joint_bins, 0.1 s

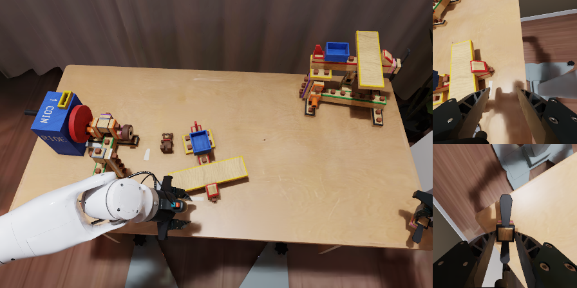R joints 37 -22 -86 -71 -40 -47 9, 321 -572 67, 2 0 -100, 51 86 1, 30. L joints -121 32 154 -123 -12 42 -34, 305 44 67, 18 -50 -85, -98 -4 -19, 48. Camera 105 -46 829, 47 3 -88, 7 -100 0

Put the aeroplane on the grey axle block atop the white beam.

129 125 123 128 129 130 126 0 114 134 135 133 139 128 114 155
